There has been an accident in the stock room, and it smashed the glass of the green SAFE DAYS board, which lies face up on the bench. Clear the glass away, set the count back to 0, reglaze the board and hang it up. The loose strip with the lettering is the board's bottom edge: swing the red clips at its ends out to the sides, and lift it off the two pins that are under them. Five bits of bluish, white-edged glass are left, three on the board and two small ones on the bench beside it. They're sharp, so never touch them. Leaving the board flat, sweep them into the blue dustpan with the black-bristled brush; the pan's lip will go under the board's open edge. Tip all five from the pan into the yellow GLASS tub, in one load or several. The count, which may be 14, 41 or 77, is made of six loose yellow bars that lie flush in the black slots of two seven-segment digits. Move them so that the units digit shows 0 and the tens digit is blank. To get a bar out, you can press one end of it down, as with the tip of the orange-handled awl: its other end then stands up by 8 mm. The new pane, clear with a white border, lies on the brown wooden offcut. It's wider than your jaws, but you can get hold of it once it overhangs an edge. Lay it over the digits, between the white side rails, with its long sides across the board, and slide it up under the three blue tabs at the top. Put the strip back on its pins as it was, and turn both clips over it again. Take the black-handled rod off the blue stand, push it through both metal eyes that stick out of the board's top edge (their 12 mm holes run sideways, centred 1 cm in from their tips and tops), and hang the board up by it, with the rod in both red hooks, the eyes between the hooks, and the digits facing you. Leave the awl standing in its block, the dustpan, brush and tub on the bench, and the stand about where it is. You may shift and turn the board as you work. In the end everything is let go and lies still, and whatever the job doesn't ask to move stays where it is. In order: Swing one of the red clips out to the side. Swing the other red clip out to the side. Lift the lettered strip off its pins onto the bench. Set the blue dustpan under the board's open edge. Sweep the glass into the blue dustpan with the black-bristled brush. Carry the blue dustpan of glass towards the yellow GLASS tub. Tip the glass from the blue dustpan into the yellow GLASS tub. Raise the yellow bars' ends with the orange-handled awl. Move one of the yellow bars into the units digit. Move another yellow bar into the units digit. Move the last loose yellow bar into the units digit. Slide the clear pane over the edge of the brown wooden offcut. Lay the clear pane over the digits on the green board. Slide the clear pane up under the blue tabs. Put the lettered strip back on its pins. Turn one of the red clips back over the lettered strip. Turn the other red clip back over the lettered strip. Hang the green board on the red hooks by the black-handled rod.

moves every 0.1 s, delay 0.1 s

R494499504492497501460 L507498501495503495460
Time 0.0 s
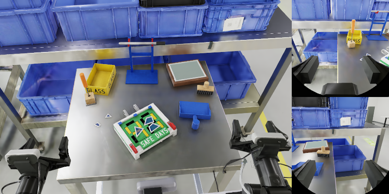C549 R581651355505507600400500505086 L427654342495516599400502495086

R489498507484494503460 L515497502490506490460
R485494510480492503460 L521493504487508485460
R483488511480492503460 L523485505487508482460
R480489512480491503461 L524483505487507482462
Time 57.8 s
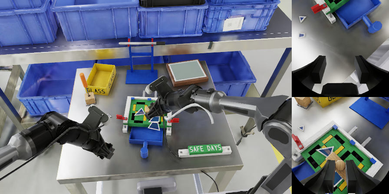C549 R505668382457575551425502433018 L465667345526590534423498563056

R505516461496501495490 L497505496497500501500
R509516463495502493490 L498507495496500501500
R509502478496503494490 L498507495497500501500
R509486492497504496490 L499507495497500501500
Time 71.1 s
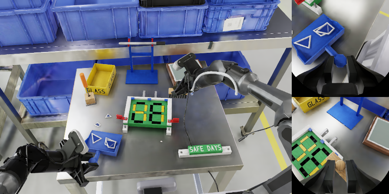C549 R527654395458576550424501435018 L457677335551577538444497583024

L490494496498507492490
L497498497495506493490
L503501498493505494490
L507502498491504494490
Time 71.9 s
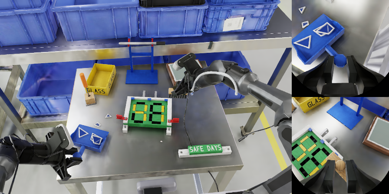C549 R527654395458576550424501435018 L444678339545581537448490585024

L515505498493501492490
L515504498493501492490
L516503495493501492490
L517501493493501491490
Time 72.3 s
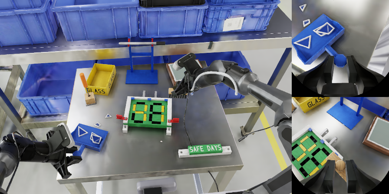C549 R527654395458576550424501435018 L443679341543582537449488585024

L517501492492501490490
L517501491492501490490
L517501491492501490490
L517501491493501490490
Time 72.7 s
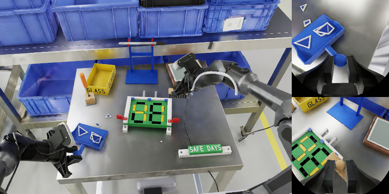C549 R527654395458576550424501435018 L444680342543582537448489585024

L516500491493502491490
L513500491495502493490
L509499494497501495490
L505499497499501497490
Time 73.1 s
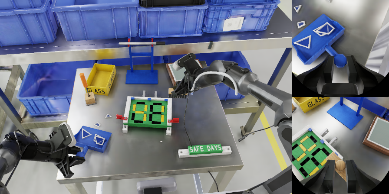C549 R527654395458576550424501435018 L446680340548581533449496586024

L503500498
L501500498
hold
hold
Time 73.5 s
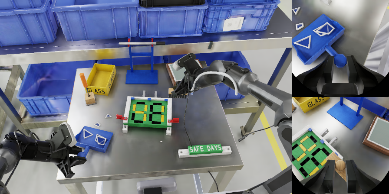C549 R527654395458576550424501435018 L448679340550580532449497586024

hold
hold
hold
L500501500500500500533
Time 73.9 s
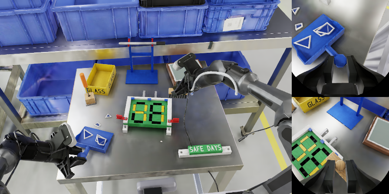C549 R527654395458576550424501435018 L448679340550580532450497586024

L500501500500500500533
L500500500500499500526
L500501499499499500507
hold
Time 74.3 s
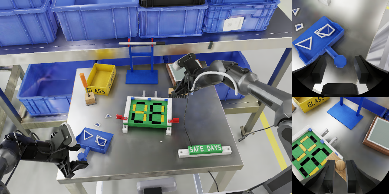C549 R527654395458576550424501435018 L448679340551580532450497586056

hold
hold
R486498500502500500490 L498490501501500501500
R472496501503501500490 L497478502502500502500
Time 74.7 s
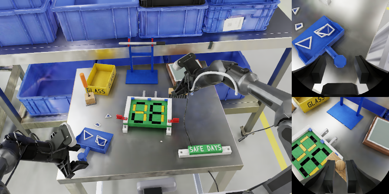C549 R527654395458576550424501435018 L448679340551580532449498586056

R462494501504502501490 L491475503502499503500
R459492503504503501490 L485476504503497504500
R457491503505503502490 L481479505503496505500
R468491504505503502490 L485485504502498504500
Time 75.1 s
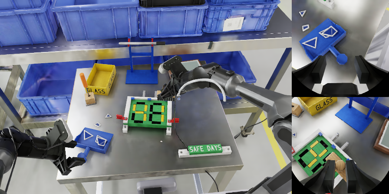C549 R515654392459576551423501436018 L445673340549581534446497584056

R468491504504503501490 L476489505503496506500
R464490503504503500490 L466492506504494509500
R459490501504504500490 L457492507505493511500
R471491501503503500490 L467493506505496509500
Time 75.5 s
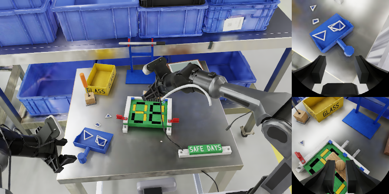C549 R503654391461575553421502439018 L438671340542583538441494580056

R472490502504503500490 L470494506504497508500
R468488503505503500490 L469495506504496508500
R462486502505504500490 L465495506504495509500
R472486502505503500490 L472496505503497508500
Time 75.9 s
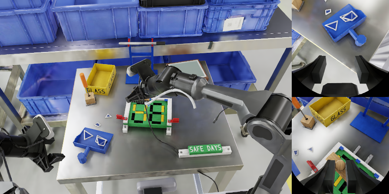C549 R491654389463575554418502442018 L428669341534584543437487576056

R473485503505503500490 L478496504502498506500
R469483504506503500490 L482497503502499505500
R464481505506504500490 L482497503502499505500
R475482504506503500490 L487497503501500504500
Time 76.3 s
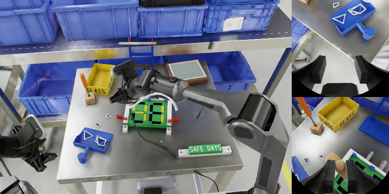C549 R477653387465575556416501446018 L422669341528584545435482574056

R477486510506503500490 L491497503501500504500
R475489517507503500490 L493497503501500503500
R476494527507503501490 L494498503
R482497531507502501490 L494498503
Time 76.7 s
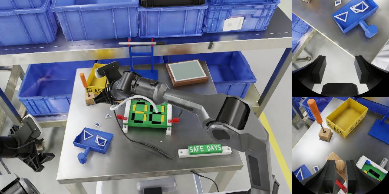C549 R468655389466575557415501448018 L421669341528585545434482573056

R491492525507501501490 L494497503
R494490522506500501490 L494498502
R495488521506500502490 L495499502
R495486519507499503490 L497500501
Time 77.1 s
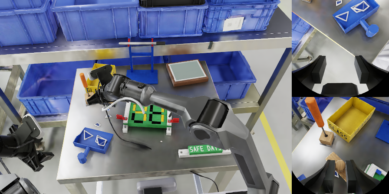C549 R462662393467575557414501449018 L420668342527585546435481574056

R498487514506499503490 L498500501
R500485511505500503490 L498500501
R501483510505500503490
R503483509505501503490
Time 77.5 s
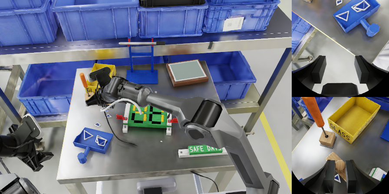C549 R459666395466575556414499448018 L420668342526585546435480574056

R503483509505501503490
R504484509504500503490
R504485509504500502490
R504483509505500502490
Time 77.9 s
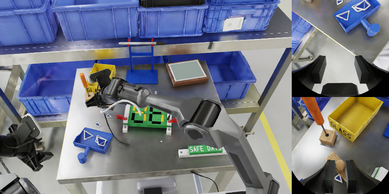C549 R459669394465576555414497449018 L420668342526585546435480574056

R504480509506500501490
R504478509506500501490
R504477509506500501490
R504476509506500502490
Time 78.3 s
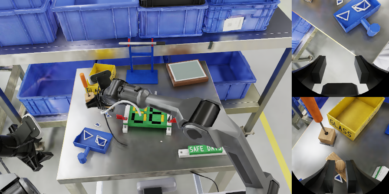C549 R459670394465577554414497450018 L420668342526585546435480573056

R504474509507500502490
R504476508506500502490
R503480506505500502490
R502488504
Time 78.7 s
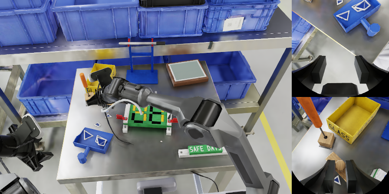C549 R460666396465574557414498449018 L420668342526585546435480573056

R501496501
hold
hold
hold
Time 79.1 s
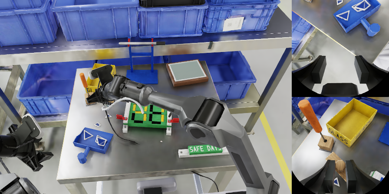C549 R460664397464573558414498449018 L420668342526585546435480573056

hold
hold
R500512500499499498490
R499523500498500497490
R500530501498500496490
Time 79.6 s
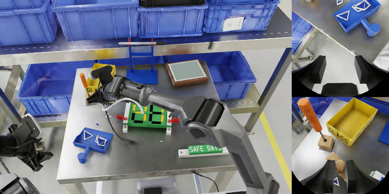C549 R460665397464573558414498449018 L420668342526585546435480573056

R500535501497500495490
R501535501497500495490
R501533501497500496490
R498520490498500497490
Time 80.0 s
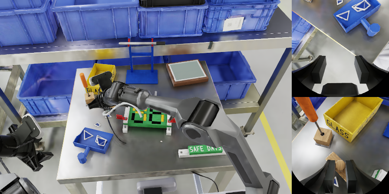C549 R460673397466575557414500449018 L420668342526585546435480573056

R495509479
R494506471499501498490
R494508466499501497490
R496509465499502496490
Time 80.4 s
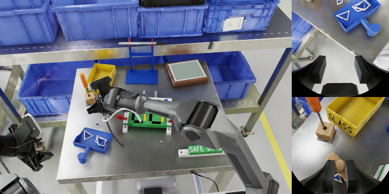C549 R459675392467575557414501449018 L420668342526585546435480573056

R499509467499503495490
R500510468499503495490
R501509469499503495490
R501509470499503495490
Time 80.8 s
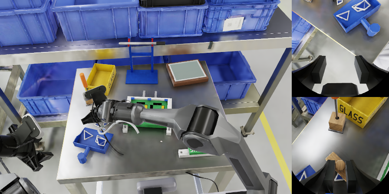C549 R456675382468575558413501450018 L420668342526585546435480573056

R501508470499503495490
R501507472500503495490
R502506474500503495490
R504497479500502495490
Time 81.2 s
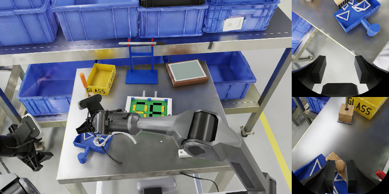C549 R454675372469575558413501451018 L420668342526585546435480573056

R506489483500502496490
R511477491500502496490
R516467498500503496490
R515473501500502496490
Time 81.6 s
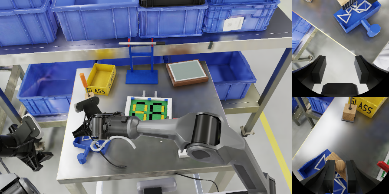C549 R454668368469575558412501452018 L420668342526585546435480573056

R520477501499501495490 L514501497499503497500
R525480501499501494490 L528503493498506494500
R537489501499500494490 L540505490496509491500
R545499502499498494490 L548508487494510488500
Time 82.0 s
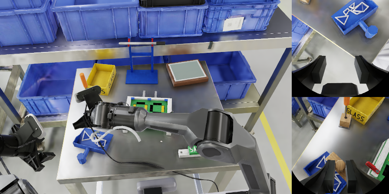C549 R458659368468575558413501451018 L423669342529585544438482576056

R543508502499498494490 L546507487495509489500
R541513502499497495490 L542505489496508489500
R542516500498497495490 L539505490496507490500
R544517500498497495490 L538505490496507490500
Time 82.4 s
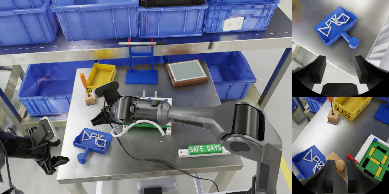C549 R473657369468576556414502449018 L435671339541584537445491583056

R533516500498498495490 L529504491496504492500
R533517500497498495490 L522503494497503494500
R536519499497498495490 L518502497498502495500
R542521499496497495490 L518502497498502496500
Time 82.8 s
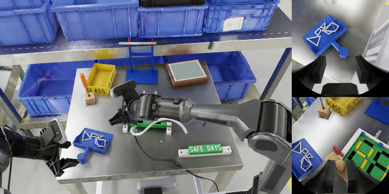C549 R485657369467577555415502447018 L442672338547582532449495586056

R531519500497498495490 L515502497499502496500
R531518500496498496490 L511502496498501497500
R534519499496497497490 L508501496498500497500
R541520499495497497490 L507501496498500497500
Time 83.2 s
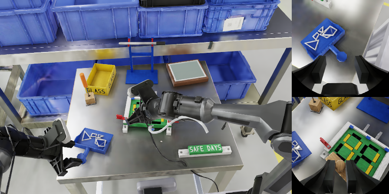C549 R498658370465577553417501444018 L445672338548582532451495587056

R528519499496497496490 L506501496498500497500
R527518500495498497490 L506501496498500497500
R531518500495498498490 L505501496
R538519501495497499490 L504501497
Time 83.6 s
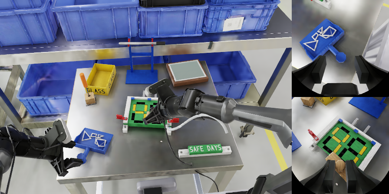C549 R509658371464578552418500443018 L446672338549581531451496587056

R525519500495497498490 L503500498
R524518499494498499490 L503500498
R528518500493499500490 L502500498
R535518500492498500490
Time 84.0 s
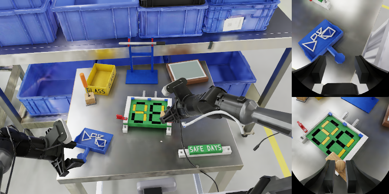C549 R521659372463578550419500441018 L446672338550581531451497587056

R526518499493498500490
R525517498492497502490
R530518497490498504490
R534518496490497505490
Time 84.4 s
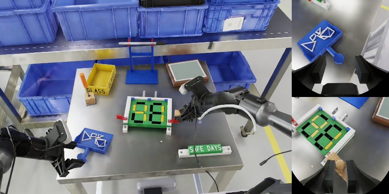C549 R533658373461578549420498440018 L447672338550581530451498587056

R520517496490497505490
R518520496491496507490
R519523496491496508490
R514522495491496508490
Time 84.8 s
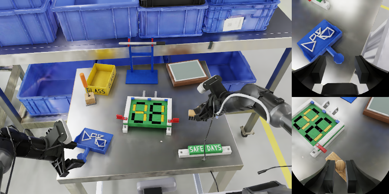C549 R545659374459578547422496438018 L447672338551581530451498587056

R505525496494497506490
R500528497495499505490
R498530498496499505490
R496524499495500506490
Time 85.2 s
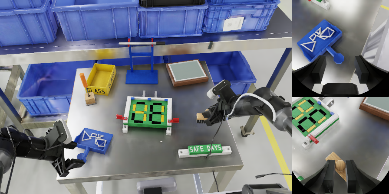C549 R552664373458577548424499435018 L447672338551581530451498587056

R494522500495500506490
R492523499495501506490
R491524499495501506490
R491524498494501506490
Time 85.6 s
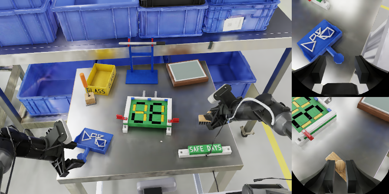C549 R554667374460576552425505434018 L447672338551581530451498587056

R490521498493500506490
R489521498493500506490
R489523497493500506490
R489523497492500507490
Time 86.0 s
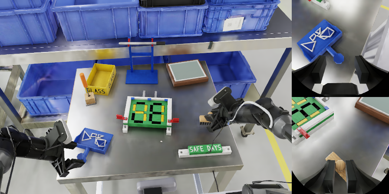C549 R555668374462574555425510435018 L447672338551581530451498587056

R488521497491500508490
R487519496490500508490
R487518496490500508490
R487518495489500508490
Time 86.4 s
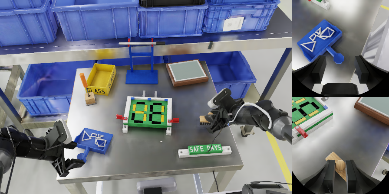C549 R555669375462573556425512434018 L447672338551581530451498587056

R487518495489500509490
R488516495491500508490
R490511496493500506490
R494506497496500504490
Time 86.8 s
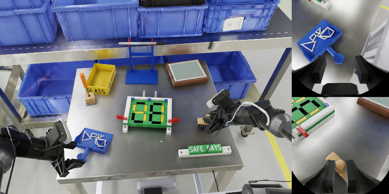C549 R553673374459575552424504435018 L447672338551581530451498587056

R496503497497500502490
R498501498
hold
hold
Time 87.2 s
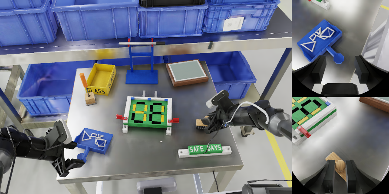C549 R552674374458576550424501435018 L447672338551581530451498587056

hold
hold
L499506503501500501500
L499510504
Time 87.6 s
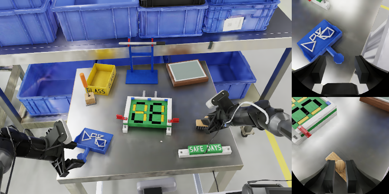C549 R552674374458576550424500435018 L447673337551581530451498587056

L498513506
L498510507
L499509506
L500508505
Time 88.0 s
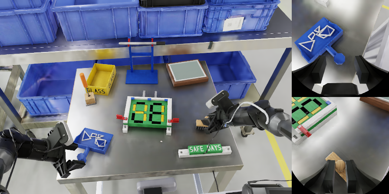C549 R553674374458576550424500435018 L447676338551581530451498587056

L501509504
L501509503
L501509503500500500500
L500506503
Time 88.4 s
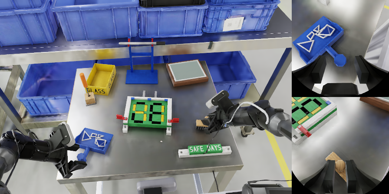C549 R553674374458576550424500435018 L447679339551580530451498587056

L500503502
L499501502
hold
hold
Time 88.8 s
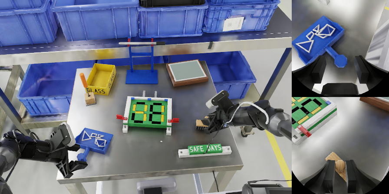C549 R553674374458576550424500435018 L447679339552580530451499587056

R500500501501500500533 L499501501501500501460
R500500501501500500533 L499501501501500501460
R500500501501500500524 L500500500501500501460
R500500500500500500506 L500500500500500501477
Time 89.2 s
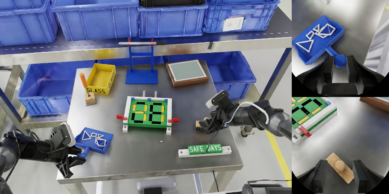C549 R552674374458576550424501435048 L447680340551580530451498587024

L500500500500500500477
L500501500500500500477
hold
R504486499502501500500 L499486502502500500490
R509471499503501499500 L499472505505500500490
